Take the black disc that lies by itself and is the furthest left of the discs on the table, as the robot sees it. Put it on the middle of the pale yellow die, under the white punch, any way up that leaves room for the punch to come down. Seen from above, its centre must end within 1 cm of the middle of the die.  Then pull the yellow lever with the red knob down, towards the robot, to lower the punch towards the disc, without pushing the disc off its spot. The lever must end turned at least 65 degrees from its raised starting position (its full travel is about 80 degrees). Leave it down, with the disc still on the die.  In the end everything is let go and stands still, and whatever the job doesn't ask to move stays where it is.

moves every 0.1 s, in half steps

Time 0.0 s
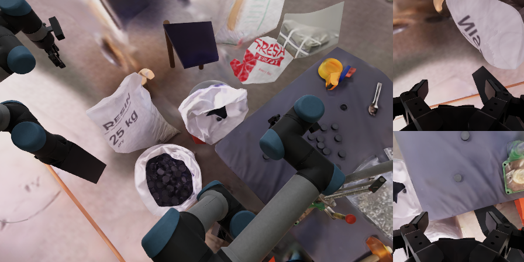C569 R580733329500600501543501410085 L360733420501600502545502411085

R498508502500502496471
R498516504499502492471
R494538506499506480471
R493554509500510472486
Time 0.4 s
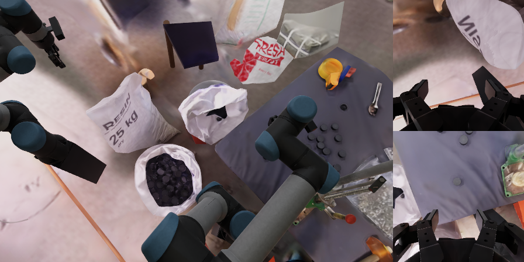C569 R580737330508600501540498409056 L360733420501600502545502411085

R487580513501516458500
R487596515503518452500
R483612517504520444500
R483618517506522441500
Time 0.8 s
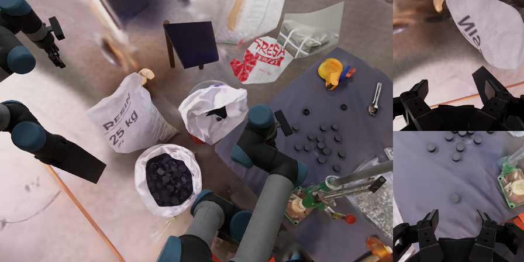C569 R578754334539592502527490404056 L360733420501600502545502411085

R481622513508522439500
R481624509508522439500
R480620503510520439500
R482620499512518439500
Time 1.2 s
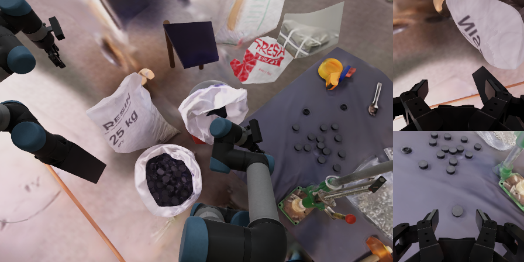C569 R575775337571570499510490401056 L360733420501600502545502411085

R486608493514514445500
R487600489515510449500
R491578487513506459500
R495564486510504465500
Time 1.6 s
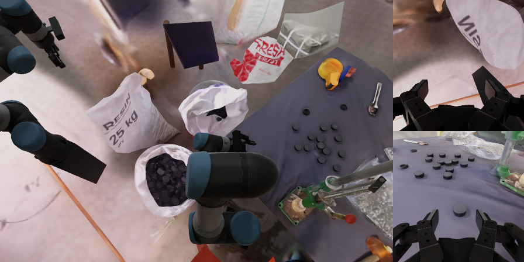C569 R573791336589546500501498400056 L360733420501600502545502411085

R499540488507502478500
R499528490503502484500
R499512492502500494500
R500506494
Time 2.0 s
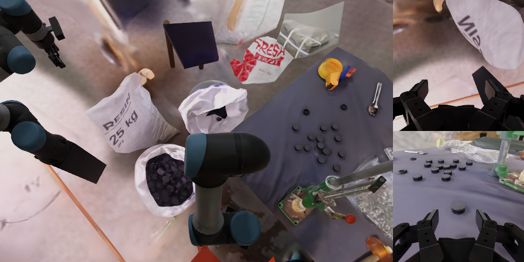C569 R573796335593538500500501400056 L360733420501600502545502411085

R500500496
R500502496
R500502496
R500502496
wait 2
R504502498
R508504499
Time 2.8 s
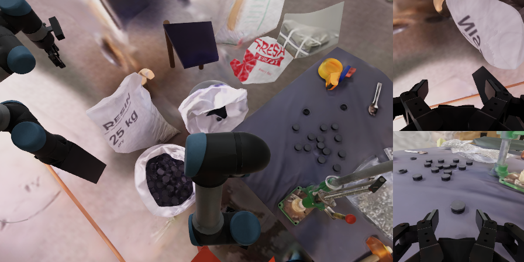C569 R573796335593538501500501400056 L360733420501600502545502411085

R518510499
R526514498
R540520497
R546522497
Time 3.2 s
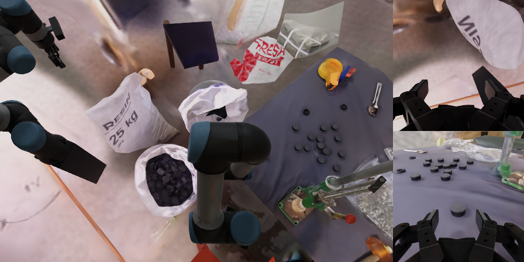C569 R578799335593538501501501400056 L360733420501600502545502411085

R552526497
R552526497
R548526497
R542524499
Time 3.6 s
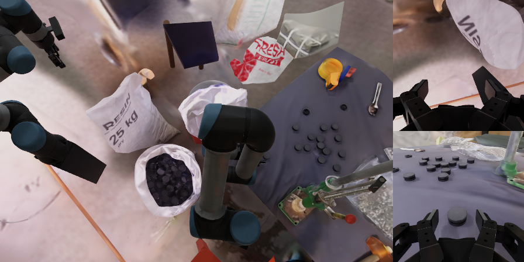C569 R587803334593538501501501400056 L360733420501600502545502411085

R528518500
R520514501
R510506501
R506504502
